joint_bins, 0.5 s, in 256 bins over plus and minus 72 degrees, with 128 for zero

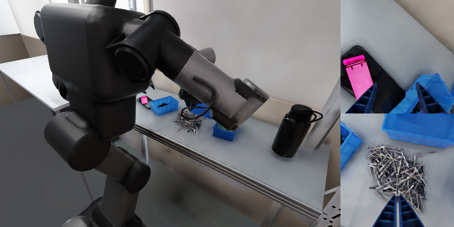R joints -33 -55 36 -133 131 -86 137, 326 -131 98, 29 22 -93, 35 -93 -12, 2. L joints 1 21 -10 -139 15 86 27, 362 188 88, 60 -10 -79, 49 -74 47, 56. Camera -315 -534 544, 65 54 -53, 64 -77 0

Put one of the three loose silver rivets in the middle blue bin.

88 145 149 213 95 156 24 0 128 128 128 128 128 128 128 143
